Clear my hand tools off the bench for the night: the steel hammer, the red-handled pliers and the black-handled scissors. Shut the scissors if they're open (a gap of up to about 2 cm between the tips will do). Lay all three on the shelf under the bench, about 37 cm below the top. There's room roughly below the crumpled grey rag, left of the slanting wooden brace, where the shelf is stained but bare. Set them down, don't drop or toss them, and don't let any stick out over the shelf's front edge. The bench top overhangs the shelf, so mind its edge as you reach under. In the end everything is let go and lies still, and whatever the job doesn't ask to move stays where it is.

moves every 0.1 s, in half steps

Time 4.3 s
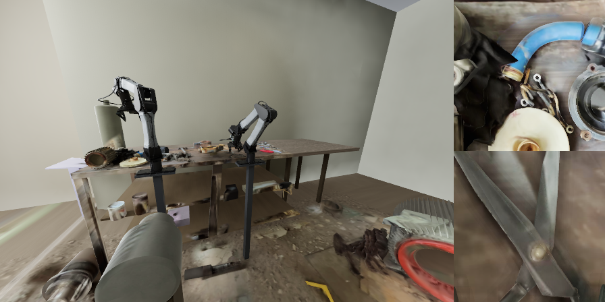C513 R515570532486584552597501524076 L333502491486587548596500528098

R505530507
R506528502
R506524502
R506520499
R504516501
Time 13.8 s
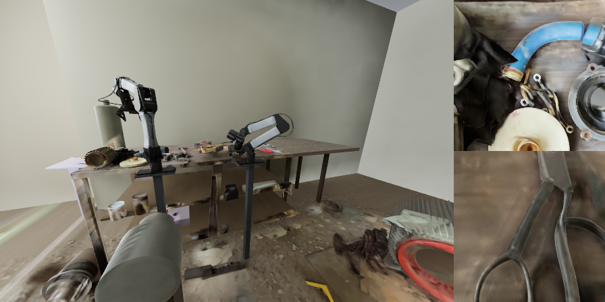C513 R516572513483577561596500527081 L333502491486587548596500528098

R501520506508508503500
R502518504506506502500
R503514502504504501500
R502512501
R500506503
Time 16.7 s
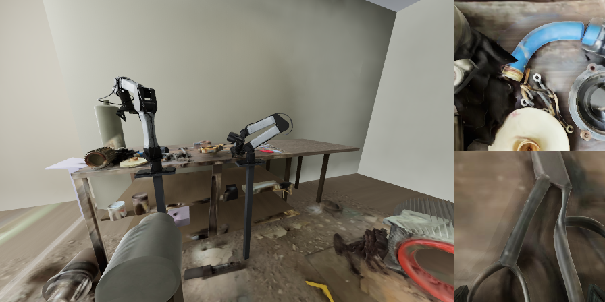C513 R519574513489577563597494523063 L333502491486587548596500528098

R466380511503498512490
R455348525509498517490
R453328537516500518490
R449334552519498515490
R449346562520498510490
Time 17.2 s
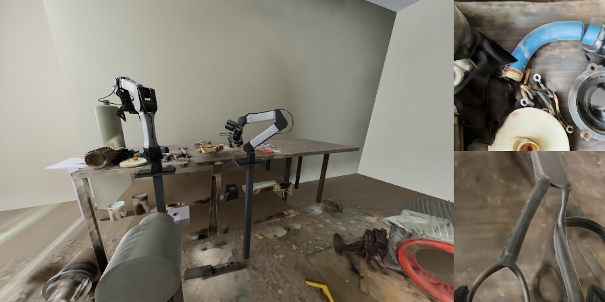C513 R513552514486579560597499525063 L333502491486587548596500528098

R454374561521496506490
R458394556521494506490
R471418543518494506490
R480430532517496508490
R486438524517498508490
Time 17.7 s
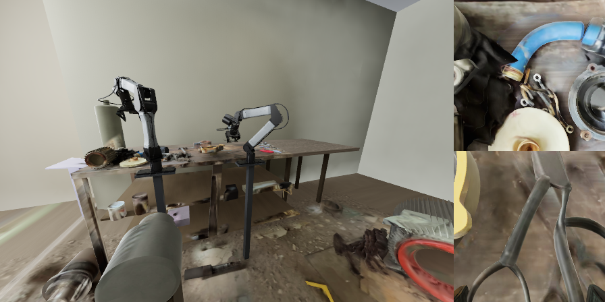C513 R508544519486579560596495528063 L333502491486587548596500528098

R487440523517500511490
R487438526519502512490
R489438524519502512490
R489438524519502512490
R489438524519502512490
R489438524519502512490
R489438524519502512490
R491444524517502511490
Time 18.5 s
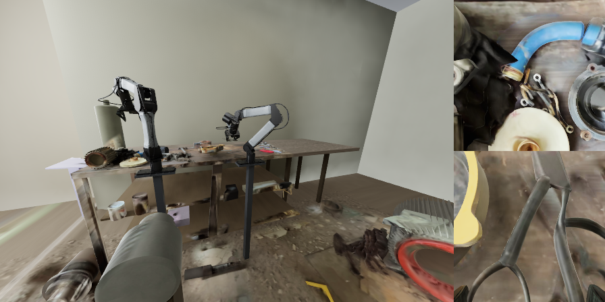C513 R507540521483576562596497529063 L333502491486587548596500528098

R498460519512504507490
R503480512508504503490
R502490507
R501490506
R501490506
R501490506
R502490504
R501490506
R501490506
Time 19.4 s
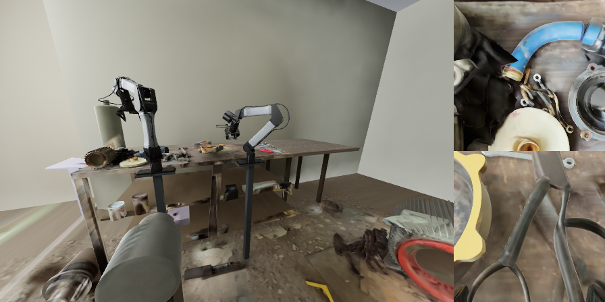C513 R507538522483574565596498528063 L333502491486587548596500528098

R500490503
R500490503
R499492504
R500492503
R500492503
R490480515504500501490
R481466528507498501490
R458450546510492500490
R444444555511486499490
R423450508512468501490
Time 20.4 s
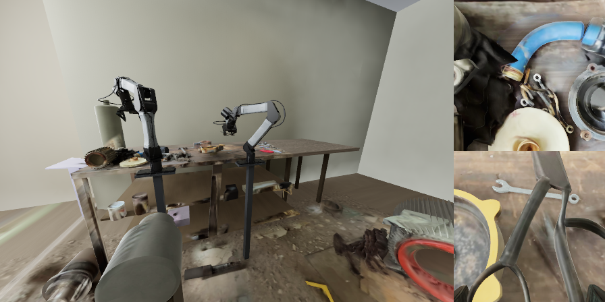C513 R500530530480569570595498530063 L333502491486587548596500528098

R408456455512452504490
R411486394505442504490
R422510360500440503490
R444522341498444503490
R461530339496450505490
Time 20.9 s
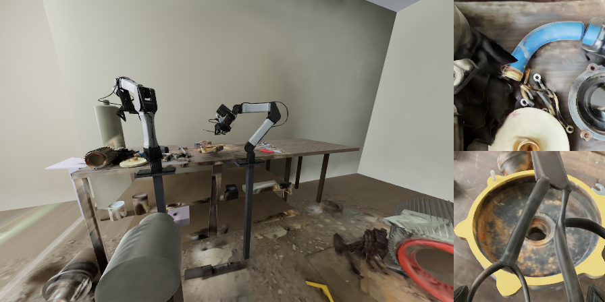C513 R483527508452566558576498565063 L333502491486587548596500528098

R471540342498454503490
R475540345499458504490
R484554350500464500490
R491570353500470497490
R505592364498478496490
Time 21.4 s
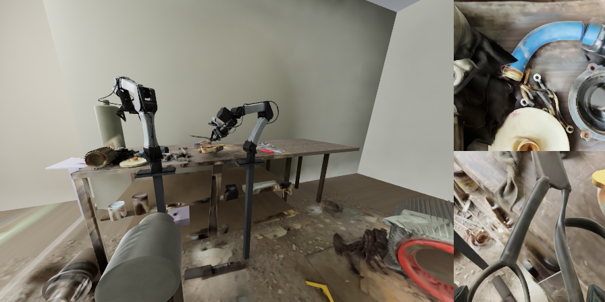C513 R476535468432566531542500591063 L333502491486587548596500528098

R516608373497482495490
R523630396497494490490
R527646411500500484490
R517664440500512480490
R509674459500518477490
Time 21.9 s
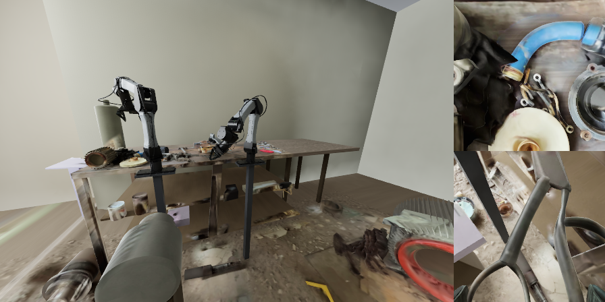C513 R476560443435572523535501594063 L333502491486587548596500528098

R490678480500526477490
R480678490499526479490
R449660490496528492490
R415636489492528507490
R387612498497530520490
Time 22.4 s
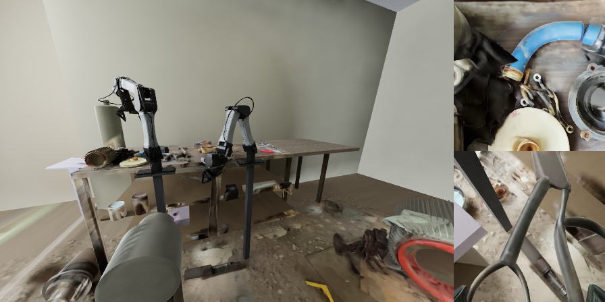C513 R466591437443577528548504588063 L333502491486587548596500528098

R378600516502532527490
R384594556509540525490
R391592590514546521490
R418592626517552514490
R439596645519554508490
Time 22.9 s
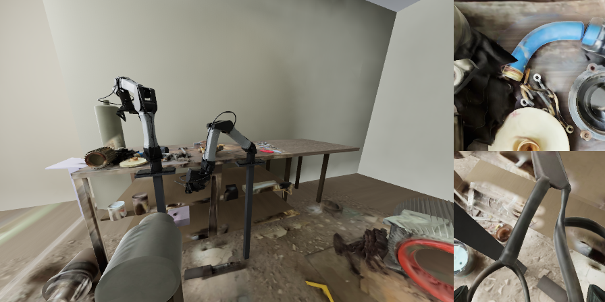C513 R438614445441568543569515571063 L333502491486587548596500528098

R467596658518554499490
R486596663517554495490
R510596665517554491490
R524596664516552490490
R536598661514550488490
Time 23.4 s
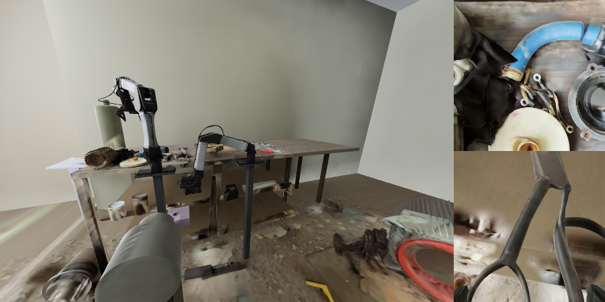C513 R432634476464567565590508542063 L333502491486587548596500528098

R546598658514546486490
R550596644513538487490
R554592629513530487490
R550586601511520486490
R542582579510512487490
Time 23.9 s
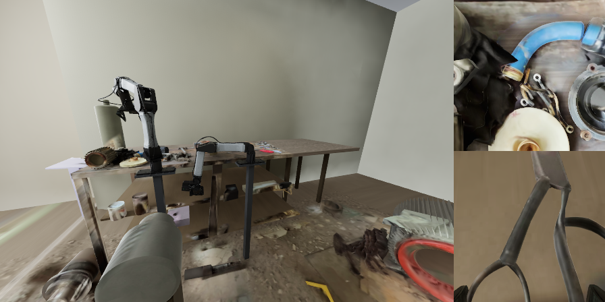C513 R436653502483567572598503520063 L333502491486587548596500528098

R532568553510506490490
R530560536509502489490
R530550524509500489490
R530546521509500489490
R532540518509500489490
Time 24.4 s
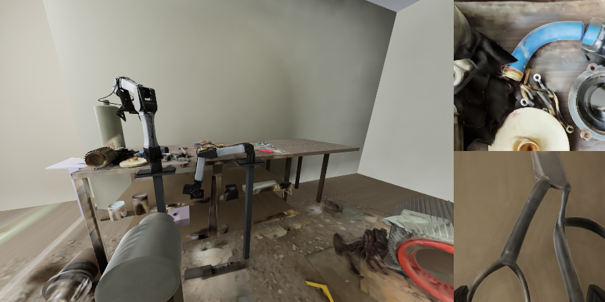C513 R435663506484567573598504519063 L333502491486587548596500528098

R533536516509500489490
R536532513509502489490
R536530513507502491490
R536522513509502489490
R540516514509502489490
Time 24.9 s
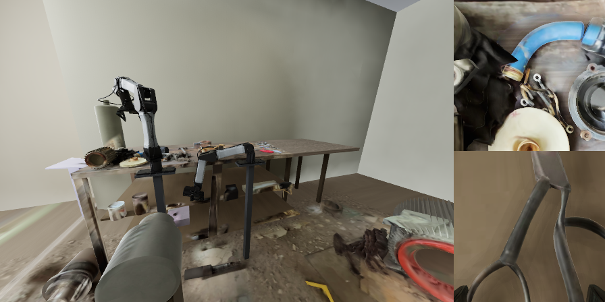C513 R435667506483566573598504519063 L333502491486587548596500528098

R537514514509502489490
R539512513507502488490
R539512513507502488490
R539512513509502489490
R539512513509502489490
R539512513507502488490
R540512514507502488490
R537512514509502489490
R539512513507502488490
R539512513507502488490
R539512513509502489490
R539512513509502489490
R539512513507502488490
R539512513507502488490
R539512513509502489490
R539512513509502489490
R539512513507502488490
R539512513507502488490
R537512514509502489490
R539512513509502489490
R539512513509502489490
R539512513507502488490
R539512513507502488490
R539516513509502489490
R539520513509502489490
R540526514507502488490
R541532512507502488490
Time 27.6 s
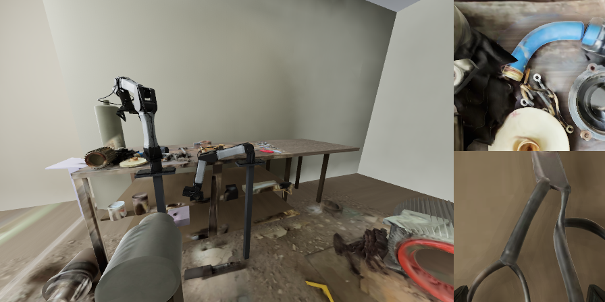C513 R434667507482565574598504520063 L333502491486587548596500528098

R545532510506502487490
R549532508503502487490
R553532507501502486490
R553532507501502486490
R553532507501502486490
R553532507501502486490
R553532507501502486490
R553532507501502486490
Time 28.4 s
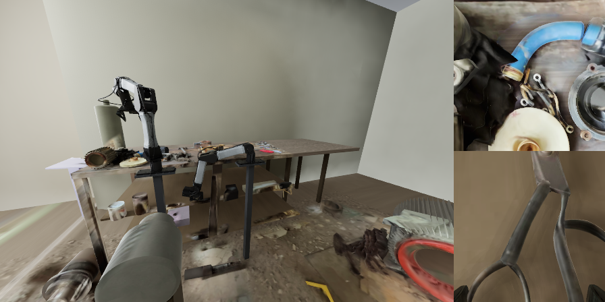C513 R434667507482564575598504520063 L333502491486587548596500528098

R551532507500502487490
R546530503499502489490
R540530501496502489490
R537530499495502491490
R535528497493502492490
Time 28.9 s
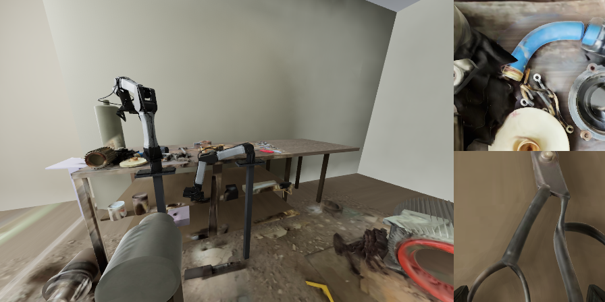C513 R436667508484562577598501519062 L333502491486587548596500528098

R531528496492502494490
R529528495492502494490
R529528495492502494490
R529528495492502494514
R527528495491502495512
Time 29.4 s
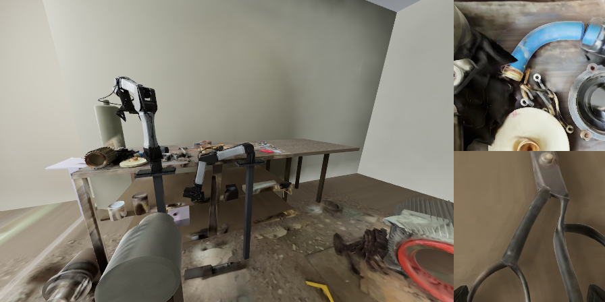C513 R436667509485561578598500519063 L333502491486587548596500528098

R527528495491502495510
R518522494491500495500
R518522494491500495500
R518522494491500495500
R499498492490498500500
R482472491489498504500
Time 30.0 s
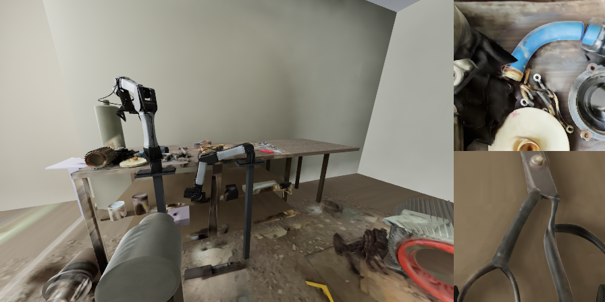C513 R438668509486561578598500518073 L333502491486587548596500528098

R482466491489498504500
R470458489489498504500
R459450491491498508500
R452442490491498511500
R449432490491498511500
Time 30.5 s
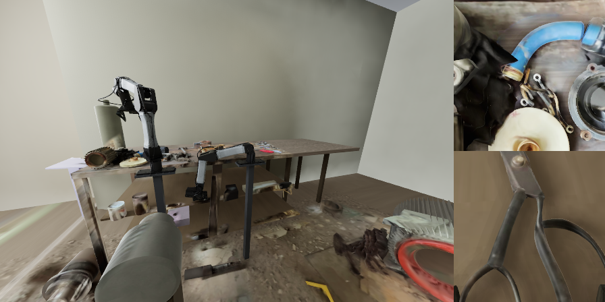C513 R442666509488562577598496518073 L333502491486587548596500528098

R446424488492498514500
R435408466491496518500
R424396445491492521500
R414380409490482523500
R412368372489472524500
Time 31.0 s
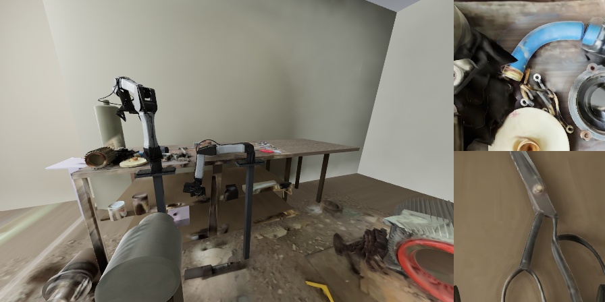C513 R437653503483562576598500522073 L333502491486587548596500528098

R428356336487462520500
R443348317482454519500
R467336313480450515500
R487330314479448511500
R517316343478448503500
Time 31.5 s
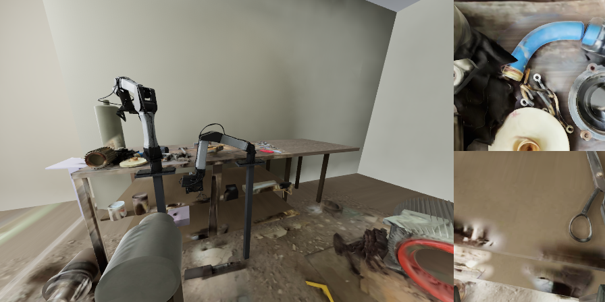C513 R434629475461564566588507546073 L333502491486587548596500528098

R540308369477450497500
R567304428476456489500
R584308472475462480500
R600322518476470476500
R603334541473474476500
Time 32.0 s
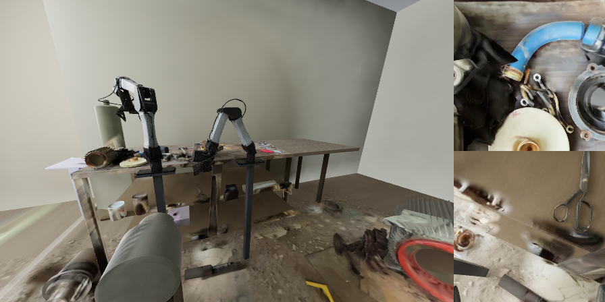C513 R453588467456576548575502566073 L333502491486587548596500528098

R606348566472476481500
R610356574471474485500
R612374584473472486500
R613388592476470489500
R615420603478470485500
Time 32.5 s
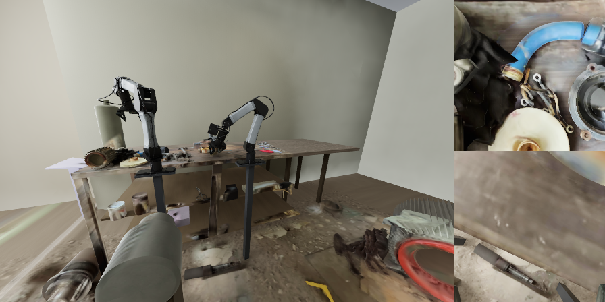C513 R479559492466587537575501566073 L333502491486587548596500528098

R615444609482468481500
R618462606484466482500
R613462602484464488500
R604446597490460503500
R598434598499456514500
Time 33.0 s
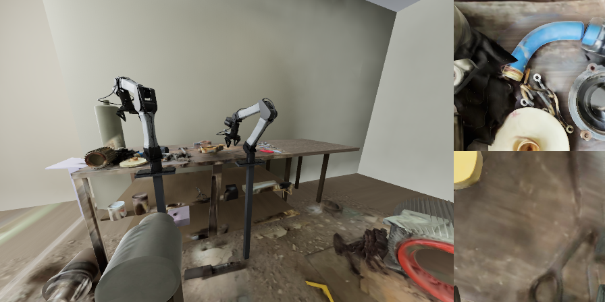C513 R509554519484595528580495560073 L333502491486587548596500528098

R607434594507454521500
R612440594513454526500
R623448587523454529500
R630450584531454532500
R639454576540456534500
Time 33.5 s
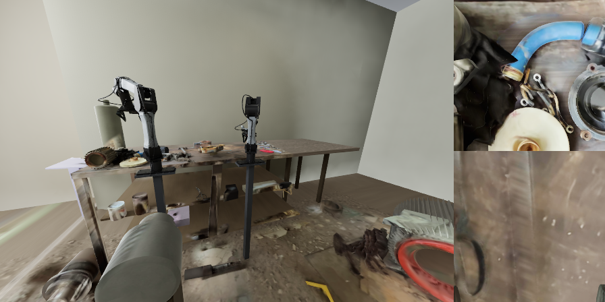C513 R548547540474593525579506561073 L333502491486587548596500528098

R644460576550460534500
R651474563557466535500
R658480558562472534500
R655494549568480530500
R655504546572486529500
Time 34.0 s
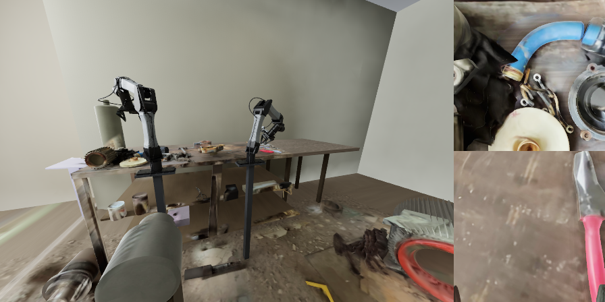C513 R587552547451578538574515565073 L333502491486587548596500528098

R623516538567492522500
R600524538564496515500
R553518537552496508500
R527512537543498503500
R511492534533500500500
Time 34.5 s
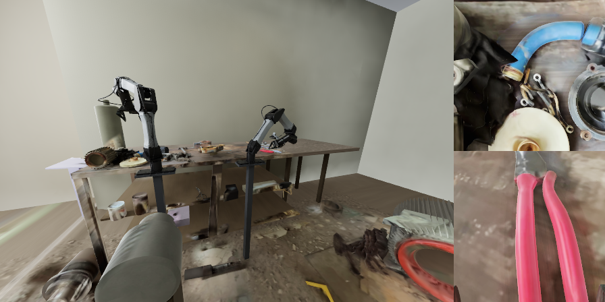C513 R603565548442563552572509569073 L333502491486587548596500528098

R506476531527502498500
R505468527523502500500
R504468524521502499500
R504468524520504500500
R503470522520504500500
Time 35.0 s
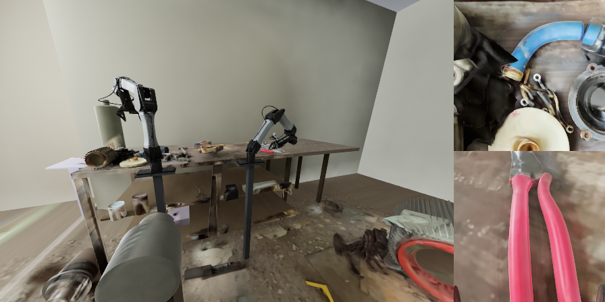C513 R603565549442562553571507570073 L333502491486587548596500528098

R503470522519504502500
R503470522517504501500
R503470522517504501500
R503470522517504501500
R503470522517504501500
R503470522517504501500
R502472520517502501500
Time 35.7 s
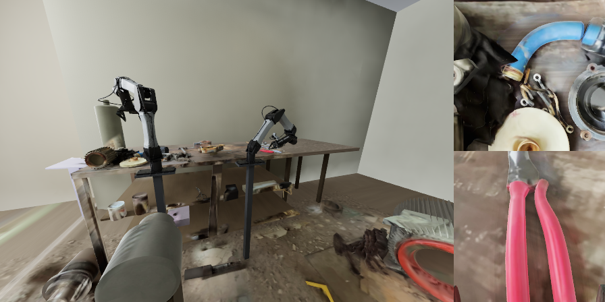C513 R603564550442560555572506569073 L333502491486587548596500528098

R503476515514502498500
R501480511510500497500
R499484507507500498500
R499486507507500498500
R501486506507500498500
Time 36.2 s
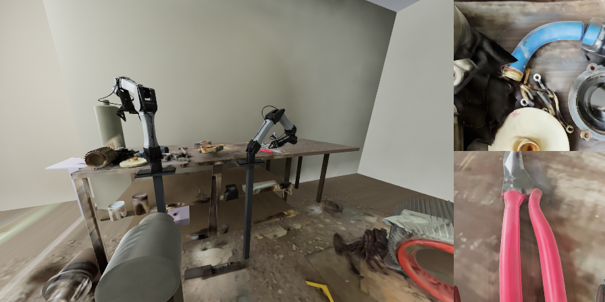C513 R603563551442558558573504569073 L333502491486587548596500528098

R501486506
R499486504
R501488506
R499488504
R499488504
R499488504
R499488504
R498496506
R498508506
R495522506503502500500
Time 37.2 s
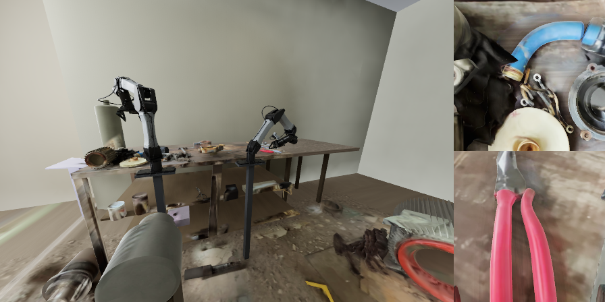C513 R605564552444558559573499569073 L333502491486587548596500528098

R490536503
R484544498497502508500
R483546499495502509500
R481548498496502512500
R481544495494502513500
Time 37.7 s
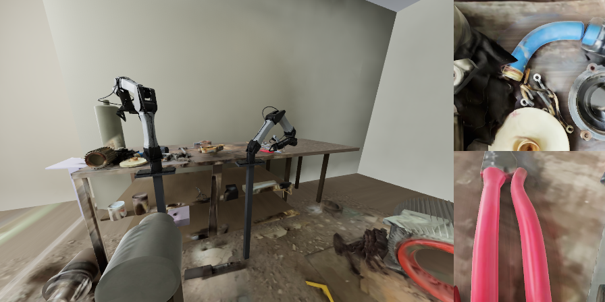C513 R605570553446559561573496568073 L333502491486587548596500528098

R482536494496502512500
R482530496495502509500
R482522496495502509500
R482518496496502512500
R484516495496502512500
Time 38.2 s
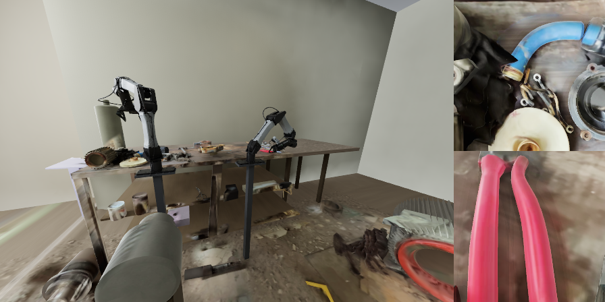C513 R605573553446559561573497568073 L333502491486587548596500528098

R484516495497502510500
R484512495495500509500
R482512496495500509500
R482512496495500509500
R484512495495500509500
R484512495495502509500
R485512496495502509500
R484512495495500509500
R485512496497500508500
R485512496497500508500
R485512496497500508500
R485512496497500508500
R485512496497500508500
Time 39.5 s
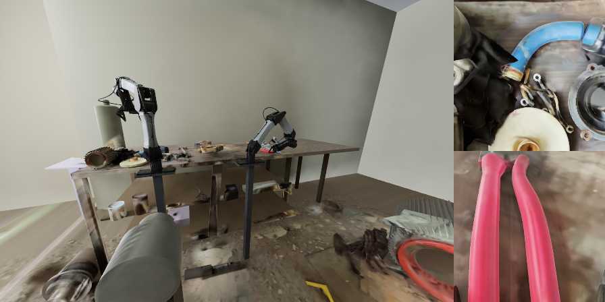C513 R605573553446558561574498568073 L333502491486587548596500528098

R485512496497500508500
R488508499498500506500
R493504499
R496502499
R496502499
R497500500
R497500500
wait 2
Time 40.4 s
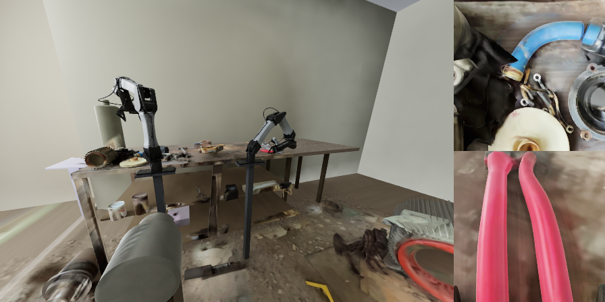C513 R604574552445558560574500568073 L333502491486587548596500528098

R497502500499500502460
R497502500499500502460
R497500500499500502460
R497502500499500502460
R497500500499500502460
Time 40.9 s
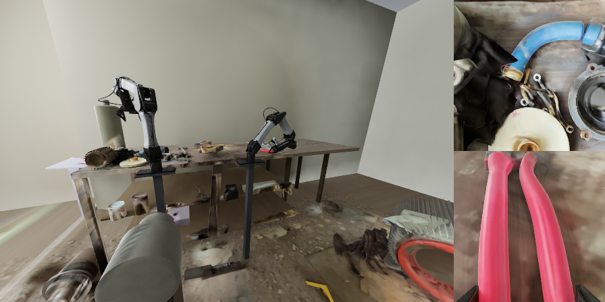C513 R603574552444557560574501568048 L333502491486587548596500528098

R497500500499500502460
R500482503501500498490
R503464502
R503436505501500496490
R508412509505500491490
R514372518512500484490
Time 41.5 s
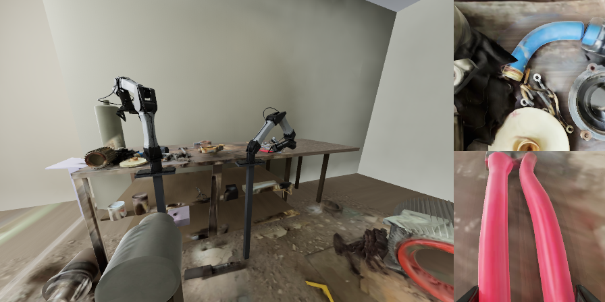C513 R601572550441558556573509568048 L333502491486587548596500528098

R513332526517502478490
R493308535523500475490
R467302538521500476490
R427326541520496485490
R397352543519496489490
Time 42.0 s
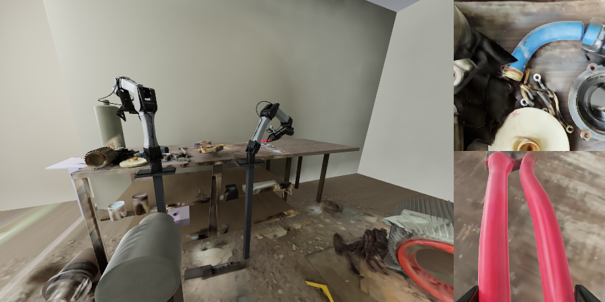C513 R594546554445562556571499571048 L333502491486587548596500528098

R372384536515496497490
R355404528513496503490
R350420516512496507490
R346426508514496508490
R346432495514496511490
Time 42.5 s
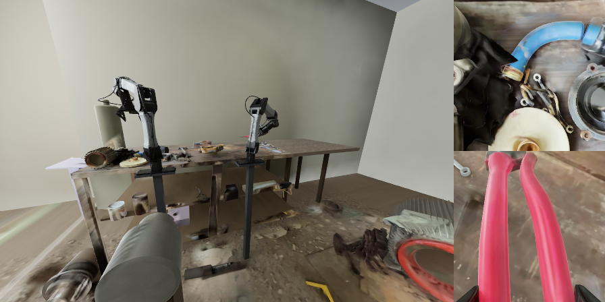C513 R569537557443563552565496576048 L333502491486587548596500528098

R343434489514494514490
R346434478515494517490
R347434471514492518490
R349432459512492520490
R352432452511490521490
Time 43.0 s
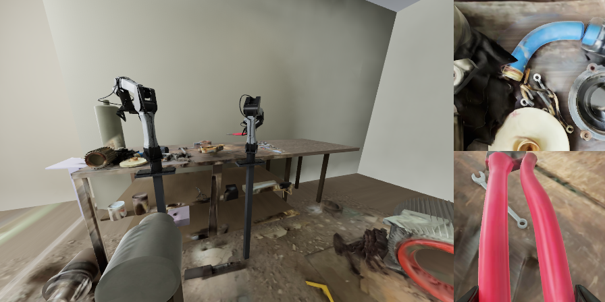C513 R535532551436559549557493582048 L333502491486587548596500528098

R358440444507490521490
R365448439502490520490
R380460439496490518490
R396470441492492517490
R423478455493496512490
